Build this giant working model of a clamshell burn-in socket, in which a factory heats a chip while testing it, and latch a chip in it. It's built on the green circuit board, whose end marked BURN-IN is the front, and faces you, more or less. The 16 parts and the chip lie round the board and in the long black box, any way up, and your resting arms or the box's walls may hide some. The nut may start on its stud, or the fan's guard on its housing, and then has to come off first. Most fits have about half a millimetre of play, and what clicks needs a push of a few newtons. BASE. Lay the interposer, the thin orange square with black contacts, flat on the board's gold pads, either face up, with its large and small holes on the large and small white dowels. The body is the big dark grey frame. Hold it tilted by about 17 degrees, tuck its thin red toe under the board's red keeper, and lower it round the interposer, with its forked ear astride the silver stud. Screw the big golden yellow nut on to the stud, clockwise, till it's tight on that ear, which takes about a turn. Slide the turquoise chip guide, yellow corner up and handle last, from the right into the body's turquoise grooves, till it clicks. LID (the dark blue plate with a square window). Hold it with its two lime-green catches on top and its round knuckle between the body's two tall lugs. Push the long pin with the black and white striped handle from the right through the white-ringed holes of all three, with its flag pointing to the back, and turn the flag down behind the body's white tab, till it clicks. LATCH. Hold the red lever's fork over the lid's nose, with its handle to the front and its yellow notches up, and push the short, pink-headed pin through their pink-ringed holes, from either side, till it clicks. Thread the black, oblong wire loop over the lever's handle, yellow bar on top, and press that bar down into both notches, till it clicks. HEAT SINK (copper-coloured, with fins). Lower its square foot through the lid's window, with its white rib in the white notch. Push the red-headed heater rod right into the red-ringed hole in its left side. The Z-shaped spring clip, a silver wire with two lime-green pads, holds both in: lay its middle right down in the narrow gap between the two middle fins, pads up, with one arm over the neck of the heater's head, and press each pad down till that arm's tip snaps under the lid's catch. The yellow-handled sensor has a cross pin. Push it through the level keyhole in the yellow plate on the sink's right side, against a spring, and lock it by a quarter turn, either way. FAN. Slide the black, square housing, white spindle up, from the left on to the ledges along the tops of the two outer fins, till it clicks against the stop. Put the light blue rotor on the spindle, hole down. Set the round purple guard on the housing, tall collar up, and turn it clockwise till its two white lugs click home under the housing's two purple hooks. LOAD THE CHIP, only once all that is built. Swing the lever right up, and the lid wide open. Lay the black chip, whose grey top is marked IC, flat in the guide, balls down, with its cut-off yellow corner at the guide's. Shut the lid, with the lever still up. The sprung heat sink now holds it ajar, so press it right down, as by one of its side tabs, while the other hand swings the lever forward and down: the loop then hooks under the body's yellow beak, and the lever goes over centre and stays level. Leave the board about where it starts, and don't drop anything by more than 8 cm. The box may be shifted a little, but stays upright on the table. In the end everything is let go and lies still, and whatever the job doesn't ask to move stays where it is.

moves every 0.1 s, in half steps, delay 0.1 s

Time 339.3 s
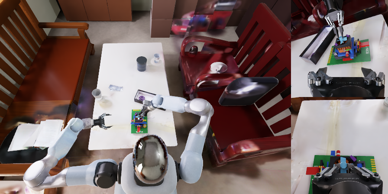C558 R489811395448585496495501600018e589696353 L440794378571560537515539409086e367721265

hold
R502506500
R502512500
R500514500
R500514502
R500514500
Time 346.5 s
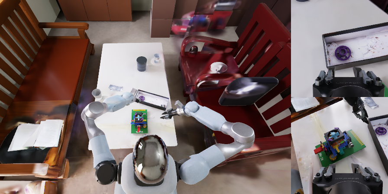C558 R538795388436575513539517590040e635698312 L489823446524586546587502450045e421709352

L512518529496488500500
L518518525496490500500e547514516
L514514521496492500500e541508513
L505512518498494502500
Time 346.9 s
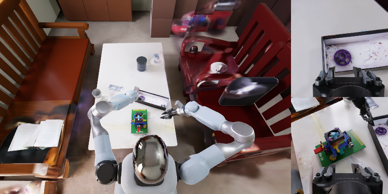C558 R538795388436576513539517590040e634697312 L492826451521587544590500456045e429712355

L501512514498494502500
L503512508
L505508508498496500500
L505506508
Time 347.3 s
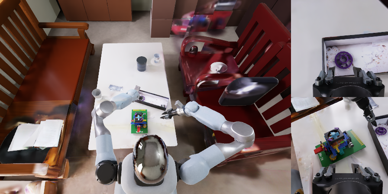C558 R538795388436576513539517590040e634696312 L493828454519588544591501459045e434714356

L505506508498496500500
L505506508
L504504504
Re496492504
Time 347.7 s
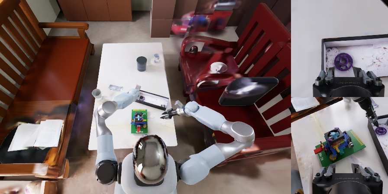C558 R538795388436576513539517590040e634696312 L494829456518588544592500461045e436716357

Re496492504
hold
hold
hold
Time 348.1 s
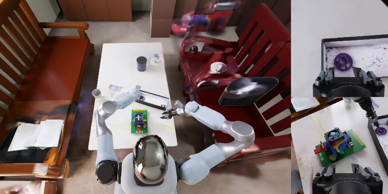C558 R538795388436575513539517590040e634695312 L494829456518588544592500461045e438717357

L505522512498500500500
L508538523
L508542523498500500500
L500534520
L496526520
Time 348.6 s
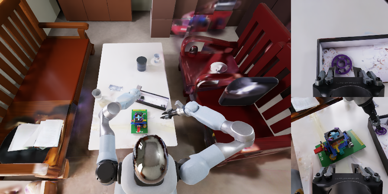C558 R538795388436576513539517590040e634695312 L497835459519589542592498461045e443723357

L499522514498500502500
L501518510
L499510510
L497510508
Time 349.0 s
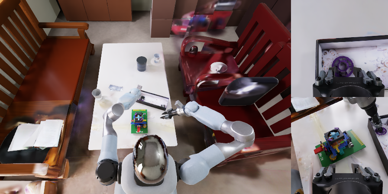C558 R538795388436576513539517590040e634695313 L497839462519589541592498461045e448728357

L500510506
L502512506
L500512506
L498512506
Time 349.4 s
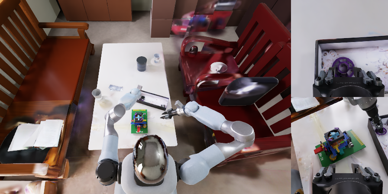C558 R538795388436576513539517590040e634695313 L498841463519589541592498461045e451730357

L498506502500500500460
L500502500500500500460
L500500500500500500467
L500500500500500500471
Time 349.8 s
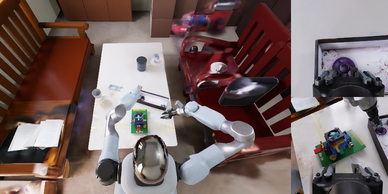C558 R538795388436576513539517590040e634695313 L497842463519589541592498461030e451731357

L500500500500500500471
L500500500500500500471
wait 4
L500466500
L500434500
L502408504
L506410500
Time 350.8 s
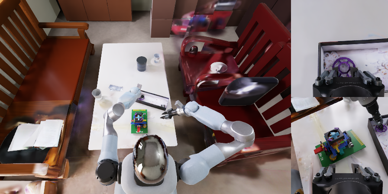C558 R538795388436576513539517590040e634695313 L497834463518589541592498462030e448725357

L505426464500498500490
L499438432502496500490
L502458416500498498490
L508472416498500498490
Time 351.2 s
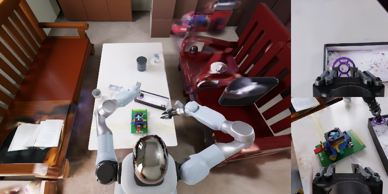C558 R538795388436576513539517590040e634695313 L495821456516589542594499465030e436712356

L508478420500498500490
L506486452
L508486450
L496480442500496500490e471462484
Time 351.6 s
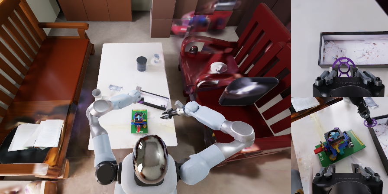C558 R538795388436576513539517590040e634695313 L495818443516589543594499467030e427705353

L497474430e467458481
L501484454502500500490
L497488454500498500490
L493484439500496500490
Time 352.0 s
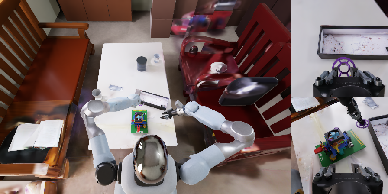C558 R538795388436576513539517590040e634695313 L494814432515589543595499470030e421700350

L495478429502496500490
L500486452
L502486450500500500490
L494480441500496500490
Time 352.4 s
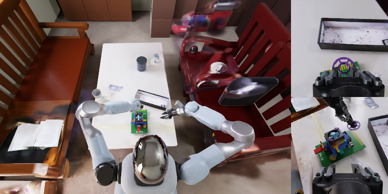C558 R538795388436576513539517590040e634695313 L493812421513589544596499472030e416696347

L497478428500496500490
L501486456
L501486456
L496482452502496500490
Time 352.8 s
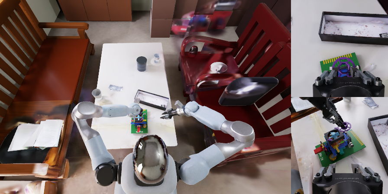C558 R538795388436576513539517590040e634695313 L491809410512589544597500475030e412694344

L498482448
L501486456e479504488
L500488470500498500490e481508491
L504502478
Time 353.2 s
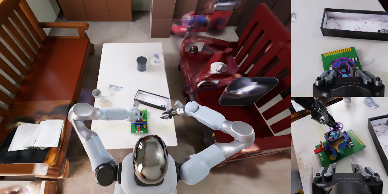C558 R538795388436576513539517590040e634695313 L490806402510589545597500477030e409693342

L505512484
L499516488
L497514490
L499512490
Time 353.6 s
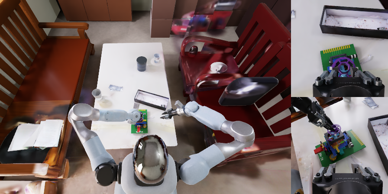C558 R538795388436576513539517590040e634695313 L491808399511589545597500478030e408694342

L499512492
L499512492502500500490e494516502
L499512490e494516502
L503506492
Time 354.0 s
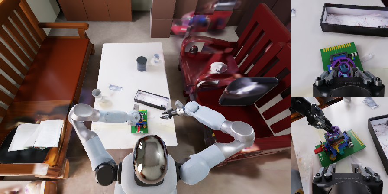C558 R538795388436576513539517590040e634695313 L490811397510588546598500478030e407696342

L502500498
hold
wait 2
L500504500498500500490
L500510500
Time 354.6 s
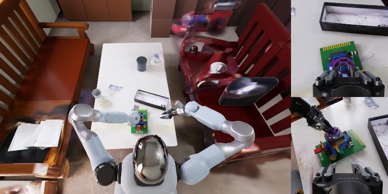C558 R538795388436576513539517590040e634695313 L490811397511588546597500478030e407697342

L500512502
L500514502498500498490
L500514500
L496508502
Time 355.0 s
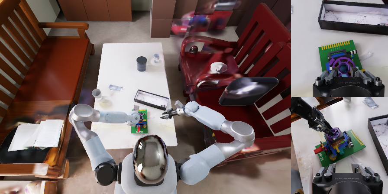C558 R538795388436576513539517590040e634695313 L491813397511589545597499478030e407698343

L498504500
hold
hold
L498506502
L498510502
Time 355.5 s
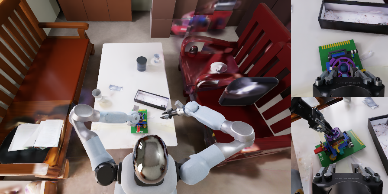C558 R538795388436576513539517590040e634695313 L491814397512589544597499478030e407699343

L498510500
L500508498
L500506500
hold
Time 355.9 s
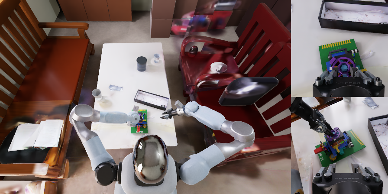C558 R538795388436576513539517590040e634695313 L490815397511589545598499478030e407699343

hold
hold
hold
L500500500
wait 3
L500500500500516500490
L500502498500532500490
L496502498498538500490
L496502498498538500490
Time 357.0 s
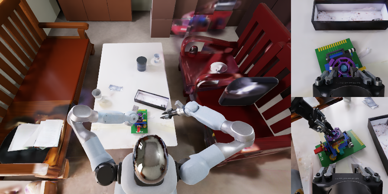C558 R538795388436576513539517590040e634695313 L491815397520589541591499459030e404698340

L496502498498536500490
L496502498498536500490
L496502498500538500490
L496502500500538500490
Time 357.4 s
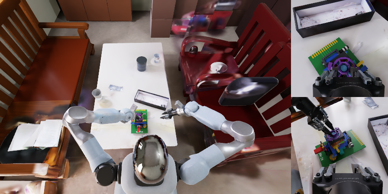C558 R538795388436576513539517590040e634695313 L491815396530589535578498438030e401696337

L496502500498536500490
L496502500498536502490e514472501
L496502500500520502490e516474503
L500502500500506500490
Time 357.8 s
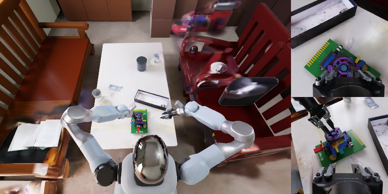C558 R538795388436576513539517590040e634695313 L491815396537589526560498420030e401693336

hold
hold
hold
hold
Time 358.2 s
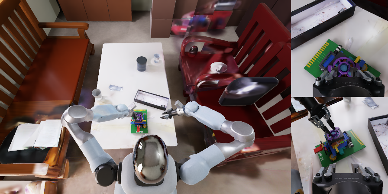C558 R538795388436576513539517590040e634695313 L491815396538589525559498419030e402692337

L500502500500500500514
L500500500500500500510
L500500500500500500508
Le508490503
L496490498e506480496
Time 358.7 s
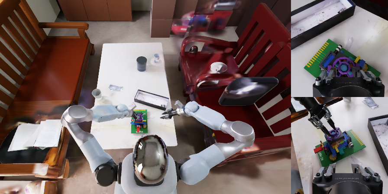C558 R538795388436576513539517590040e634695313 L491815396538589525559498419039e401691336

L490478497
L483452487
L473432480
L485452489e488458469
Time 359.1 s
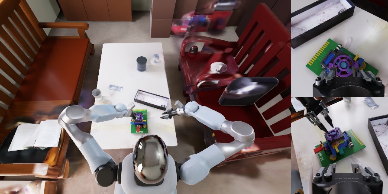C558 R538795388436576513539517590040e634695313 L488809394537589525559498419039e400687334

L496482496e505474490
L498500496
hold
hold
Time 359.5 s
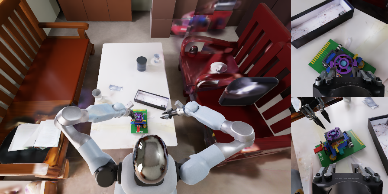C558 R538795388436576513539517590040e633695314 L487805393537589525559498419039e398683329

hold
R508518525501494492500 L479494492499496492500
R516534547501488484500 L455490485499492484500
R525540564502488480500 L437490481499488482500
R520526550501494486500 L459492485499492488500
R518526550501494486500 L459490487499492488500e465504453
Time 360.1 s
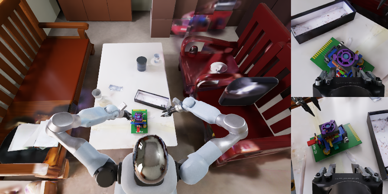C558 R540801396443582509533514593040e626693324 L479803391545585527563491422039e389685320

R522534556501488482500e460510553 L451488484499492484500e455510438
R523536566502488480500e451514559 L437490483497490482500
R518526550501494488500 L459492487499492488500
R518526550501494486500 L457492491501492488500
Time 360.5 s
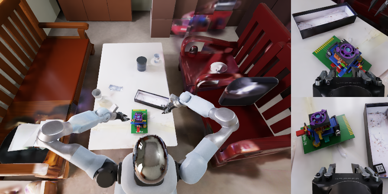C558 R543807406452588505527510596040e617694334 L469801387552580528565483426039e380689308

R524534558501490482500 L451488486499492484500
R523538566502488480500 L437490485497488482500
R522528548501494486500 L454490493499492488500
R522528548501492484500 L454492493499492488500
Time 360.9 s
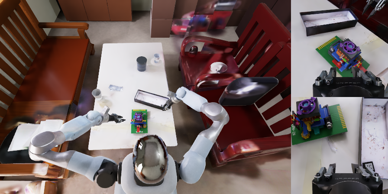C558 R546813416462592502521507598040e607696343 L460799384559574530567475430039e373695294

R526536554502490480500 L449488488501490484500
R523536562502490480500e441542542 L439490489499488482500
R524526548501492486500e462538527 L456492493499492486500
R515520543501496490500 L460492497501492490500
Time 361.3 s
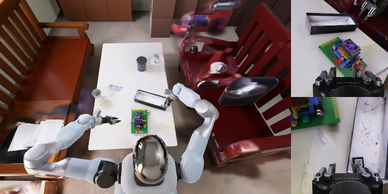C558 R550820426475597499513504599040e595702351 L450797381566567534567467434039e368706279

R515520539501494490500 L464492493501492490500
R515520535501494490500 L468492496499492490500
R518518529501498490500 L474494498501496492500
R512512523501498492500 L478494500500496496500
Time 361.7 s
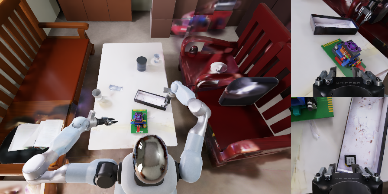C558 R552824433481598499510503599040e588707355 L444795379569563536567462436039e366715270

R511510517500496494500 L480496500500496496500
R511508515 L486492503
R509508513500498496500 L486496503500496496500
R509508511 L488496501
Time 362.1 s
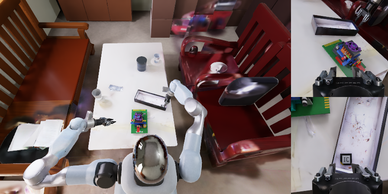C558 R553825435484599498507503600040e584710357 L442795378570561537567460437039e367720266

R507508511500498496500 L486498499
R511508511500498494500 L486496501500498496500
R507506509 L490498501
R506502504e506510498 L492502501
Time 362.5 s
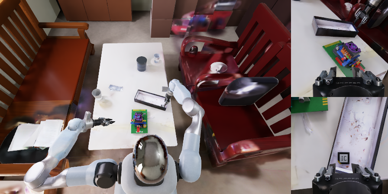C558 R554826437486599498506502600040e581712358 L440794378571560537567459438039e367723264

R506502500e510506497
hold
hold
hold
